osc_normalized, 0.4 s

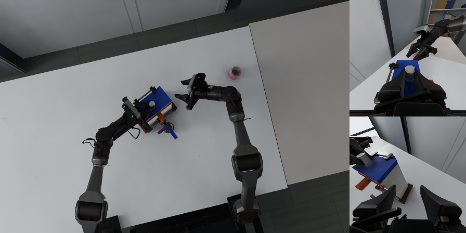R 533 -154 187, 39 75 -53, 80 -56 -22, 61. L 487 -22 241, 43 -86 -27, -90 -45 0, 22. Camera 237 -64 1499, 15 -3 -99, -22 -98 0

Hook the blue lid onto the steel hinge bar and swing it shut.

[0.000, 0.000, 0.000, 0.000, 0.000, 0.000, -0.20, 0.001, -0.005, 0.000, -0.008, 0.004, -0.006, 0.15]
